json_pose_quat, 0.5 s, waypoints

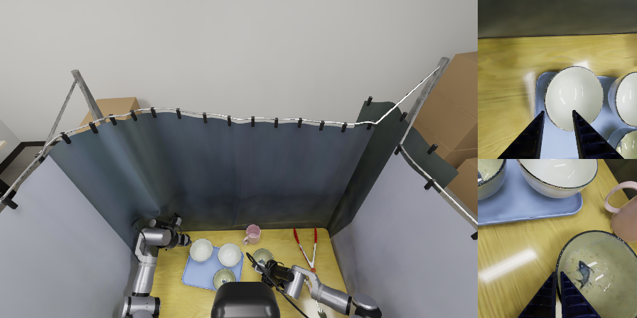R 394 -106 53, 45 51 -73, 88 -39 26, 8. L 504 269 151, 36 -30 -89, -10 -95 28, 35. Camera -41 -26 1333, 70 1 -72, -1 -100 -3
{"right": {"position": [0.394, -0.106, 0.053], "rotation": [0.084, -0.755, -0.544, -0.356], "gripper": 0.008}, "left": {"position": [0.504, 0.269, 0.151], "rotation": [0.150, 0.971, -0.022, 0.187], "gripper": 0.035}}

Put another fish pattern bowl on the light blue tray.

{"right": {"position": [0.391, -0.104, 0.085], "rotation": [0.080, -0.754, -0.550, -0.350], "gripper": 0.000}, "left": {"rotation": [0.152, 0.971, -0.023, 0.186], "gripper": 0.036}}
